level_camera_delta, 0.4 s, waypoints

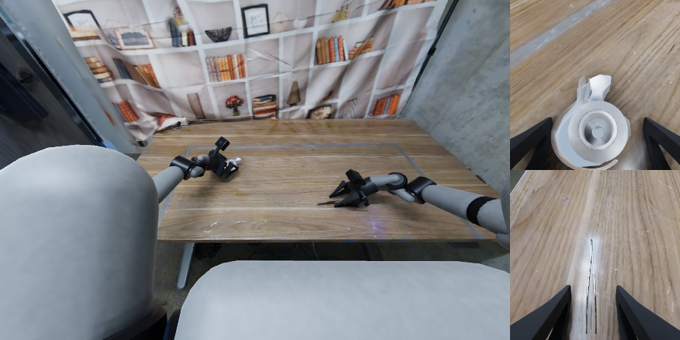R 288 545 377, -82 56 -11, -13 0 99, 38. L -110 543 568, 59 58 57, 69 0 -72, 79. Base. Camera 560, 0 71 70, 100 0 0

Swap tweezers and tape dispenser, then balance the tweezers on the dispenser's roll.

R500503502500500501501 L500500499500500501501 B500500500
